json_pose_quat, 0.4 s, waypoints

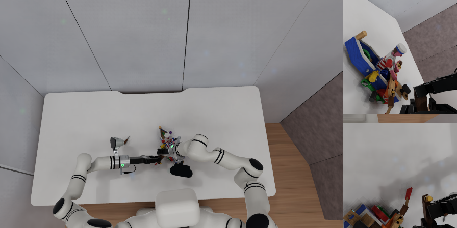R 316 64 132, 12 46 -88, 12 87 48, 8. L 294 81 131, 12 -92 -38, -37 -39 84, 28. Camera 68 22 1350, 34 -1 -94, -3 -100 0
{"right": {"position": [0.316, 0.064, 0.132], "rotation": [0.043, 0.074, 0.966, 0.243], "gripper": 0.008}, "left": {"position": [0.294, 0.081, 0.131], "rotation": [0.535, 0.821, -0.127, 0.153], "gripper": 0.028}}

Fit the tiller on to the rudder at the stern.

{"right": {"gripper": 0.000}, "left": {"position": [0.292, 0.111, 0.141], "rotation": [0.521, 0.830, -0.125, 0.154], "gripper": 0.027}}
